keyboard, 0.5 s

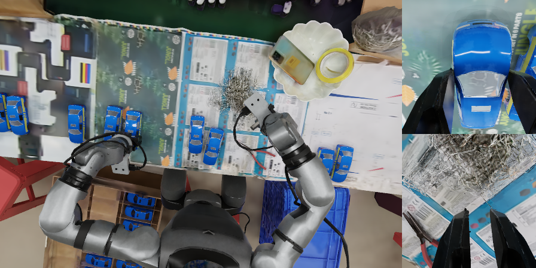R 185 753 -91, -4 100 -2, 77 4 64, 19. L -221 762 -150, 2 100 2, -99 1 12, 48. Camera 804, 0 98 -18, 100 0 0

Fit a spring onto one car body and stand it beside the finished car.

R> f9 L> f8 x45
